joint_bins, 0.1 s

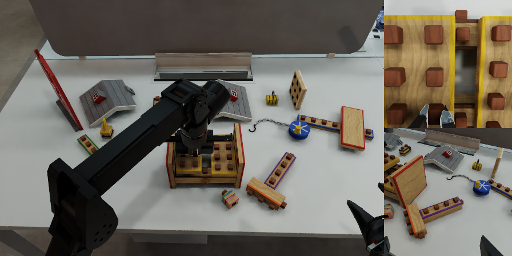R joints -40 39 35 -35 -61 -36, 239 -301 214, 84 44 -31, 46 -89 -1, 75. L joints -38 135 133 -77 -9 -37, 412 20 113, 24 0 -97, 0 -100 0, 13. Camera -1 -1 701, 64 4 -77, 2 -100 -3

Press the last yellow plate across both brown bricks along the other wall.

128 128 128 128 128 128 218 128 127 124 131 128 128 0
